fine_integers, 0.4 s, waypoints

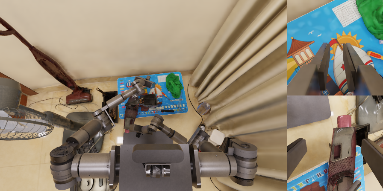R 213 105 128, 8 40 -91, 17 90 40, 58. L 614 -15 140, 38 -38 -84, -47 -87 18, 13. Camera 56 42 1448, 32 0 -95, -1 -100 0
21325,10494,12759,2823,30202,6375,5826,61418,-1461,13984,26929,-6065,6796,1344

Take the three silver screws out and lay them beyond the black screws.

done
